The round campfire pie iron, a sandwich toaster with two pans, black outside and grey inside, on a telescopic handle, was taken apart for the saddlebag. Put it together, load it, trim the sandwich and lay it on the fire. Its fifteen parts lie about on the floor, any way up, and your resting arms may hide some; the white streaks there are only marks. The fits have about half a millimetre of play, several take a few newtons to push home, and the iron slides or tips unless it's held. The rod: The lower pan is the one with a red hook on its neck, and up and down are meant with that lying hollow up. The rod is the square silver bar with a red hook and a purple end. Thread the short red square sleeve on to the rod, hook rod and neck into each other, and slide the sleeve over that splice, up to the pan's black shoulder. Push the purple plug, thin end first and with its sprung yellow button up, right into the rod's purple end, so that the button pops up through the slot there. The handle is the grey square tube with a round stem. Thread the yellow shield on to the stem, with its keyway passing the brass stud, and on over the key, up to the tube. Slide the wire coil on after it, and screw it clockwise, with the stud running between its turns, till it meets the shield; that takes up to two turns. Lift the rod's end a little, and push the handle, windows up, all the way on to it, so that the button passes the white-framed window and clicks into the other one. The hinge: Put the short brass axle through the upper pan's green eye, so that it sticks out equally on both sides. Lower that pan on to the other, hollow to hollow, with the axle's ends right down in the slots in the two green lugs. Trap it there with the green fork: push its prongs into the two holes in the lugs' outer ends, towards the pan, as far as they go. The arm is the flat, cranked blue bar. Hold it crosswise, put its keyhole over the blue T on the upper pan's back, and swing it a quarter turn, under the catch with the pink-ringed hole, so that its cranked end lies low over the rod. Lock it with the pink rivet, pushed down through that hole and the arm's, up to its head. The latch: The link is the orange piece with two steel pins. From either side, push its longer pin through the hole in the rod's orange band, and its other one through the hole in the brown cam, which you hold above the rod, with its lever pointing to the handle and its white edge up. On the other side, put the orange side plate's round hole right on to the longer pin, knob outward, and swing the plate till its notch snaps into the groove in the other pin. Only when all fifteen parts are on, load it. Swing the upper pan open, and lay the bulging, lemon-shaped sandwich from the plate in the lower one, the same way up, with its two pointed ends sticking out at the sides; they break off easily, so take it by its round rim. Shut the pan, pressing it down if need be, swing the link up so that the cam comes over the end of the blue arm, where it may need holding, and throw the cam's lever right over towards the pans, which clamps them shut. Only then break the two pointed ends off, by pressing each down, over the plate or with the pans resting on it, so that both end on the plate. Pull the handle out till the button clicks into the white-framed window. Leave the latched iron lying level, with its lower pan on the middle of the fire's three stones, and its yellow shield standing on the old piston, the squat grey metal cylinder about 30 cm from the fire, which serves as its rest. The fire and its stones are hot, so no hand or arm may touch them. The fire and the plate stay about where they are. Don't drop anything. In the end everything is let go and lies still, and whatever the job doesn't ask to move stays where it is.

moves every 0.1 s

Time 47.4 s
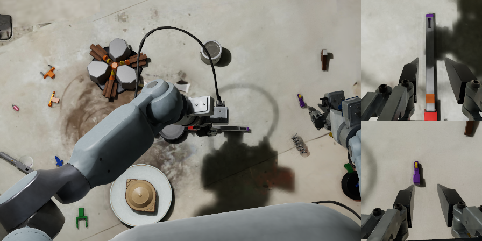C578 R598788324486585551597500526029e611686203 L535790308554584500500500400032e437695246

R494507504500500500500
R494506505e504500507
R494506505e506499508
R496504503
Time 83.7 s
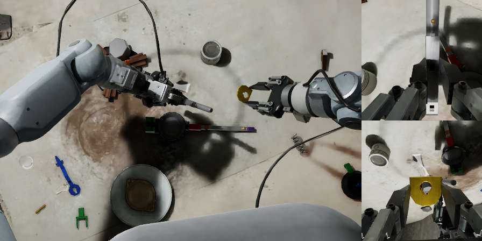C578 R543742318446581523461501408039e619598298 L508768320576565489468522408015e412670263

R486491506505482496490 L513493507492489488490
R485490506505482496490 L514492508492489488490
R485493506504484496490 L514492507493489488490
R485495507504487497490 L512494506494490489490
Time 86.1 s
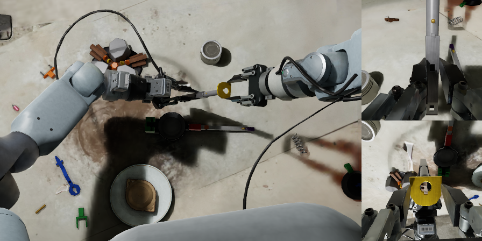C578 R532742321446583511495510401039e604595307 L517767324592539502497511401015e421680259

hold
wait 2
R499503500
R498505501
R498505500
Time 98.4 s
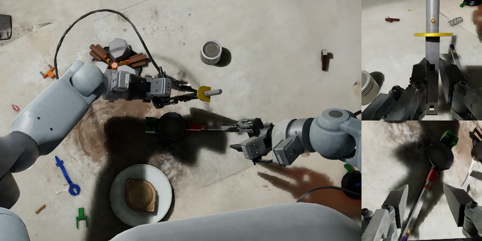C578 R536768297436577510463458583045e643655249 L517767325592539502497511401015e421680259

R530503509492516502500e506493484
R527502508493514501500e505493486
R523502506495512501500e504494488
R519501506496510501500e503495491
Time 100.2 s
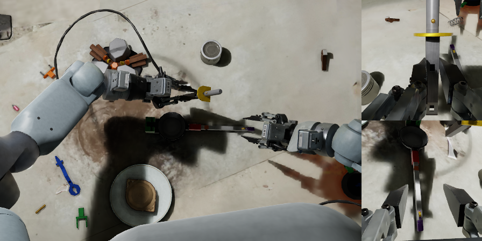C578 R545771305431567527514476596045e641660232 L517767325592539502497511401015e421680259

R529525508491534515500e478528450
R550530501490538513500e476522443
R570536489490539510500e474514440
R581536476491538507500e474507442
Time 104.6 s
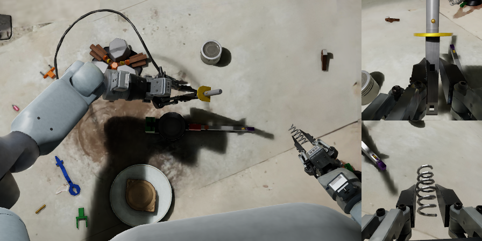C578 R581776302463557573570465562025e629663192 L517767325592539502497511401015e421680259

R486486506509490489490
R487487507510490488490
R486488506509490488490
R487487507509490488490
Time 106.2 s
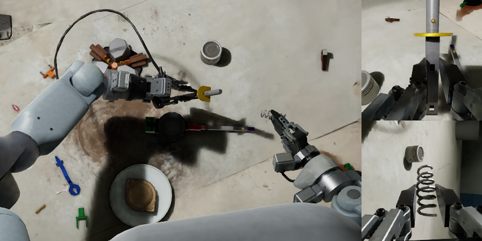C578 R561756311453541578484409538025e635660201 L517767325592539502497511401015e421680259

R487486508510490488490
R487486507509490488490
R487485508510490488490
R487486508510490488490
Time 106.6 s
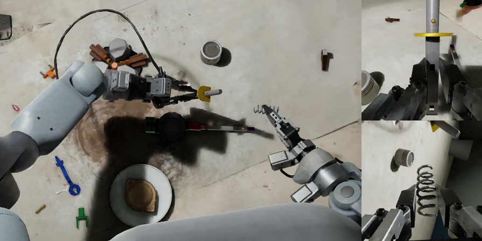C578 R555751313448538576462410520025e637659205 L517767325592539502497511401015e421680259

R487487507509491488490
R487486507510490488490
R486485507510490488490
R488486508510491488490
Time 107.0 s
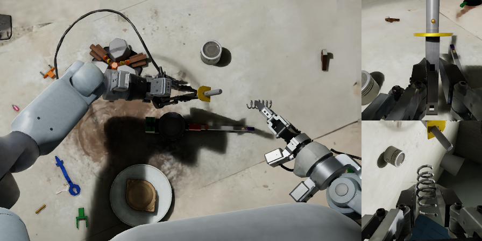C578 R550746315444537574445417500025e640658210 L517767325592539502497511401015e421680259

R486485507510490488490
R487486507509490488490
R487485508510490488490
R487485508510490488490
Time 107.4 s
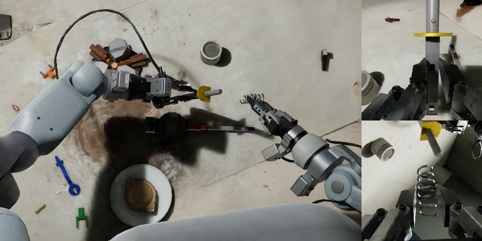C578 R545741318440537571432430479025e642656216 L517767325592539502497511401015e421680259

R487485507510490488490
R487485507510490488490
R487485507509490488490
R485488507509491489490
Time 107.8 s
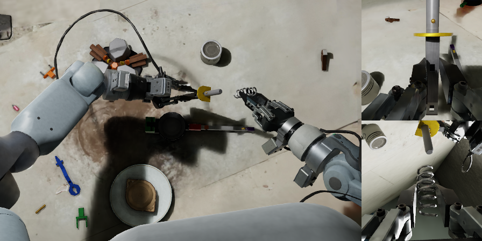C578 R540736320436538567425448459025e644655221 L517767325592539502497511401015e421680259

R485491507508492490490
R489496504505495493490
R493499504503498498490
R494504502
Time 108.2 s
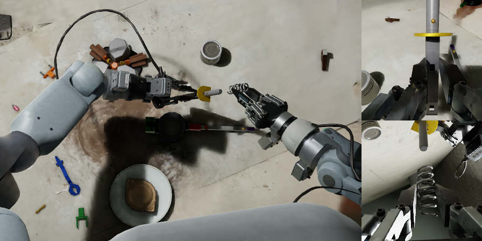C578 R536735321435538566425456451025e643657223 L517767325592539502497511401015e421680259

R496506501
R496505502
R496506502500499499490
R496506502
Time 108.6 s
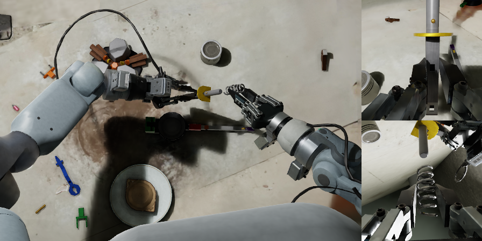C578 R534738322435538565425457450025e641660222 L517767325592539502497511401015e421680259

R498503502
hold
hold
hold
R498502500501500501490
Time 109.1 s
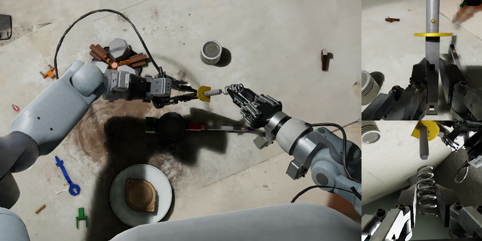C578 R533739322435538565425457450025e641661223 L517767325592539502497511401015e421680259

R497505501
R498505501
R499504502502501501490
R497505501
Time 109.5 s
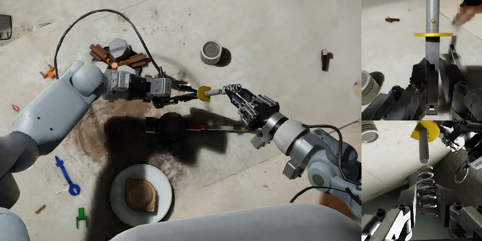C578 R532741322434536566425457450025e639663222 L517767325592539502497511401015e421680259

R498506500
hold
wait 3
R499500501
R498502501501500500490
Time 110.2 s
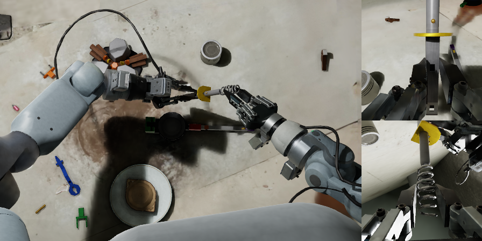C578 R532742322435536567425457450025e638665222 L517767325592539502497511401015e421680259

R497504500
R498504500
R498503501
R498503501
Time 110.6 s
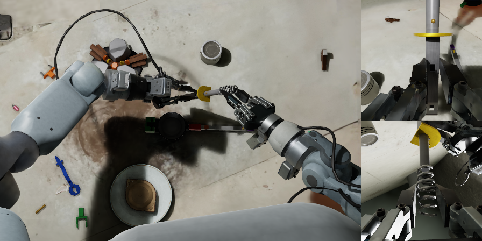C578 R531743323435535567425457449025e637667221 L517767325592539502497511401015e421680259

R498504500
R498505501
R499503501
hold
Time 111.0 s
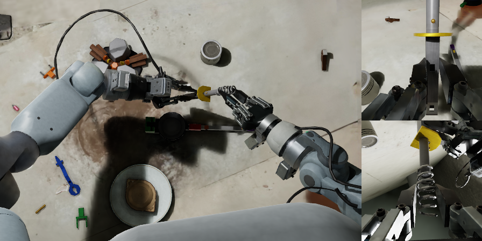C578 R530744323435535567425457449025e636668221 L517767325592539502497511401015e421680259

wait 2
R497504501
R494509501
R493511502
R493511502
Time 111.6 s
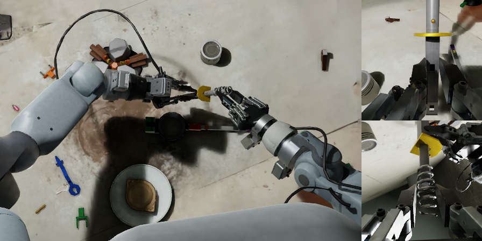C578 R528748323435535567425457449025e633671221 L517767325592539502497511401015e421680259

R496507501
R497506501
R496506501
R496506501
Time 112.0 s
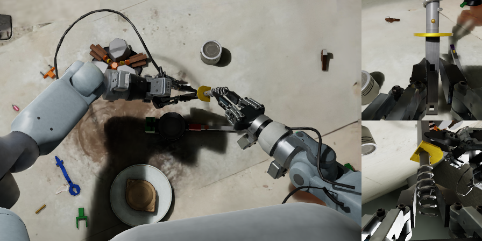C578 R526750323435535567425457449025e631674222 L517767325592539502497511401015e421680259

R497506501
R497506501
R496506501
R496505501
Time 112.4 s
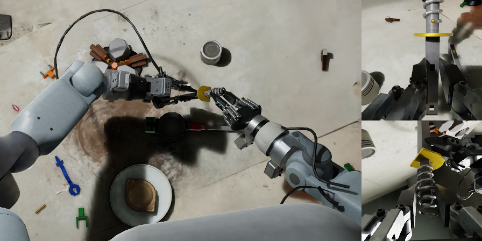C578 R524753324435535567425457449025e630676222 L517767325592539502497511401015e421680259

R498503501
hold
hold
hold
R499502500
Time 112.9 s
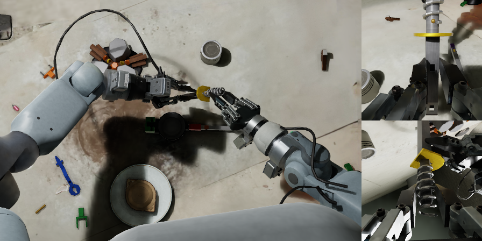C578 R524753324435535567425457449025e629676222 L517767325592539502498511401015e421680259

R498503500
R499503500500500500516
R500502500500500500516 L502499499
R500501499500500500513
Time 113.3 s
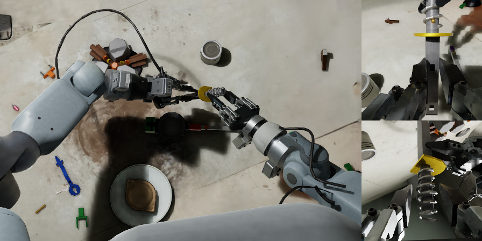C578 R524754324435535567425457449037e629677222 L518766324592538502497511401015e421680259

L497502501
L496503501
L496502501
L497502501
R500500499500494495500 L497502501
R500500499499488490500 L497502501
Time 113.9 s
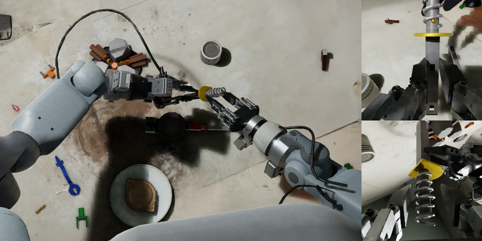C578 R523755323433537564426459447039e629676223 L518766324593538502497511401015e421680259

R501497503500486488500 L497502501
R499496502500486489500 L497502501
R499498500500486489500 L497502501
R499498501500486488500 L497502501
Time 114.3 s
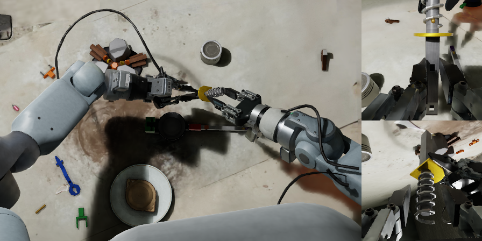C578 R524755323429551548433473430039e635670233 L518767324592538502497511401015e421680259

R499498502499486488500 L498502500
R499497502500486489500
R500497502500486489500
R501499501499486488500
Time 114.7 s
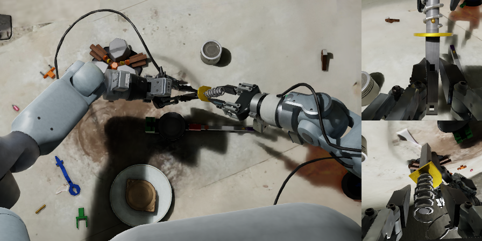C578 R524755323431564533446483418039e636667243 L518767325592538502497511401015e421680259

R500498502500487488500
R500497502500487489500
R500498501500486489500
R501498503500486488500
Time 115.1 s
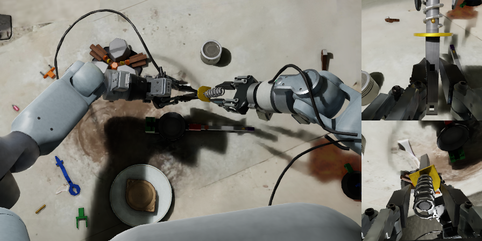C578 R524755322438576519462491408039e635665252 L518767324592538502497511401015e421680259

R501499502499486488500
R500498503500487488500
R500499503500493493500e498490524
R498498501e501491512
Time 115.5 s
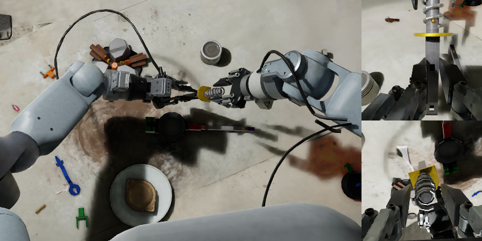C578 R523755323445583510474495403039e633663262 L518767324592538502497511401015e421680259

R503501501
R502501501
R502500501
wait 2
Re504488509
Re506477519
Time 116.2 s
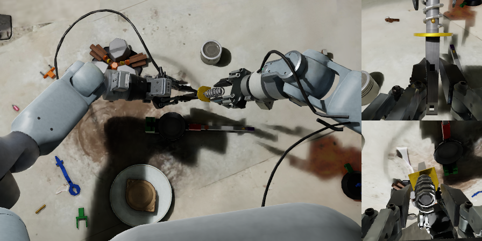C578 R524755323445583510474495404039e634660265 L518767324592538502497511401015e421680259

R502500501e505473523
Re503473524
Re501473524
R502500501e499473524
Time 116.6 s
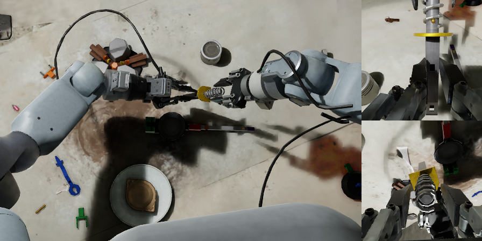C578 R523755323445583510474495404039e634649275 L518767324592538502497511401015e421680259

R502500501e497472524
R502501501e495472524
R502501500e493473524
Re491474523
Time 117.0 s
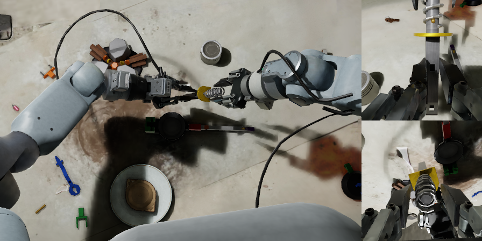C578 R524755323445583510474495404039e631638285 L518767324592538502497511401015e421680259

R502500501e490474523
Re487474523
R502500501e486475523
R502501500e484476522
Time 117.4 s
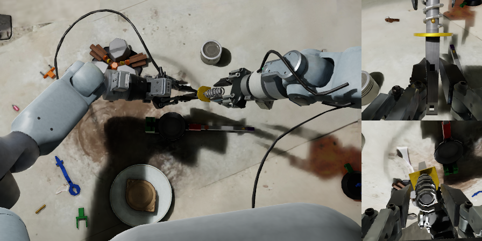C578 R523755323445583510474495404039e626628294 L518767324592538502497511401015e421680259

R502501500e482476521
R502501500e481477521
R503500501e479478520
R503500501e478479519
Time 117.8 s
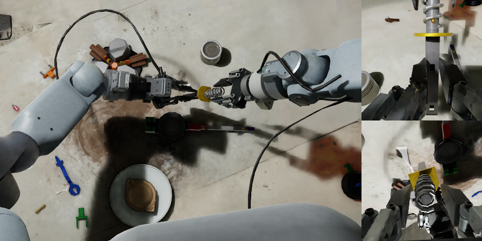C578 R524755323445583510474495404039e618619302 L518767324592538502497511401015e421680259

R502500501
hold
hold
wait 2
R500500500505493499500
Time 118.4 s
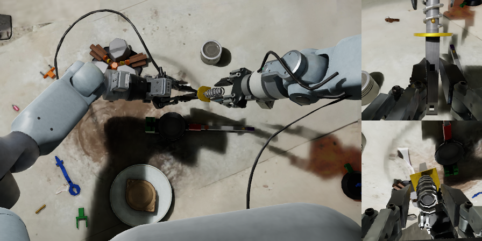C578 R524755323446583511477497403039e614617304 L518767324592538502497511401015e421680259

R500500500510485498500
R500500499506491499500
R500499500
R500499499500500499462
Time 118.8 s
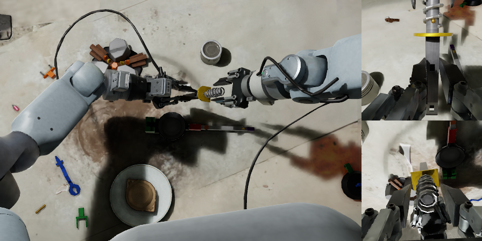C578 R524755323446583511487504401033e613615305 L518767324592538502497511401015e421680259

R500499500500500499462
R500500499500500500474
R500500500500500500477
R500500500500500500477
R500501499500500500477
R500501499
R500500499
R500500499
hold
R500501500488519503490
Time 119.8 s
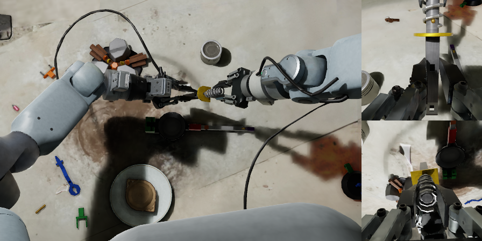C578 R524754323446583511480500402024e614616305 L517767324592538502497511401015e421680259

R500501500475539506490
R500500500472544508490
R500500500472543508490
R499501501472543507490
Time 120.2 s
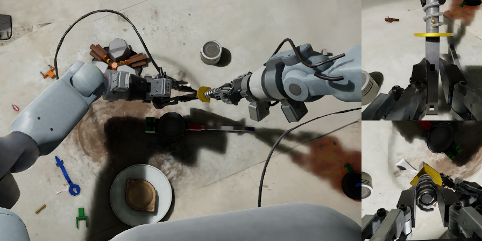C578 R524755323445583511433465434024e620621300 L517767324592539502497511401015e421680259

R499501501472543507490
R499500501473543508490
R500500501472544507490
R499501501472544507490
